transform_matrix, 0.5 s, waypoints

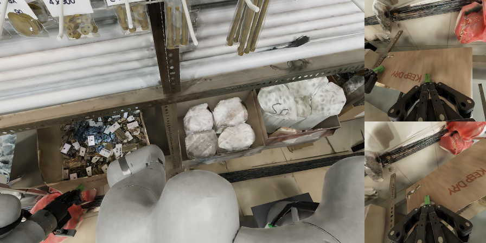R 317 165 117, 49 19 -85, 21 92 32, 0. L 305 396 121, 63 -36 -69, 18 93 -33, 0. Camera 100 -10 1002, 43 -10 -90, -22 -98 0
right matrix: -0.849 0.211 0.485 0.317 0.335 0.924 0.186 0.165 -0.409 0.320 -0.855 0.117; gripper: 0.000
left matrix: -0.756 0.176 0.630 0.305 -0.088 0.927 -0.365 0.396 -0.648 -0.331 -0.686 0.121; gripper: 0.000

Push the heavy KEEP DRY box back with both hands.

right matrix: -0.827 0.210 0.522 0.324 0.347 0.920 0.180 0.167 -0.442 0.330 -0.834 0.117
left matrix: -0.760 0.161 0.629 0.312 -0.116 0.920 -0.376 0.397 -0.639 -0.359 -0.681 0.116
